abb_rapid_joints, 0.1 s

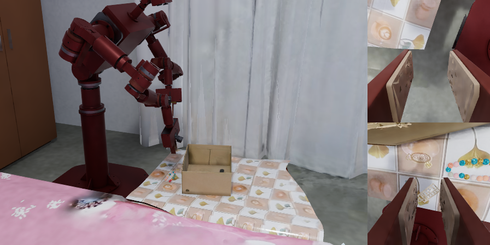R joints 13 83 -21 -87 -129 -52 -88, 321 -115 125, 5 25 -97, 7 -97 -25, 18. L joints 19 75 -9 -124 -22 97 -18, 193 151 211, 12 -23 -97, -94 -33 -4, 27. Camera 959 -1740 905, -32 88 -34, 94 34 0
T_ROB_R: MoveAbsJ [13.0,82.5,-21.2,-86.7,-129.1,-52.1,-88.4], vmax, fine, tool0;
T_ROB_R: g_MoveTo 17.5;
T_ROB_L: MoveAbsJ [19.0,75.2,-9.0,-123.7,-21.8,97.3,-18.3], vmax, fine, tool0;
T_ROB_L: g_MoveTo 26.7;

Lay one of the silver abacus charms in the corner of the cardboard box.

T_ROB_R: MoveAbsJ [17.3,83.6,-19.4,-83.7,-121.1,-48.4,-100.2], vmax, fine, tool0;
T_ROB_R: g_MoveTo 3.5;
T_ROB_L: g_MoveTo 26.0;
